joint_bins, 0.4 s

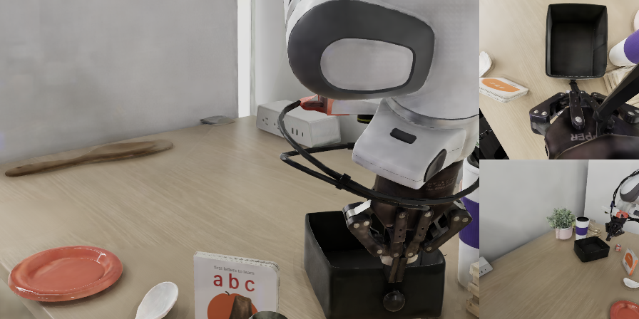R joints -9 32 -6 -108 33 140 81, 642 -121 82, 16 28 -95, 85 -52 0, 3. Camera 103 -537 426, 59 74 -32, 78 -62 0

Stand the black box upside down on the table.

105 133 143 128 162 126 93 141
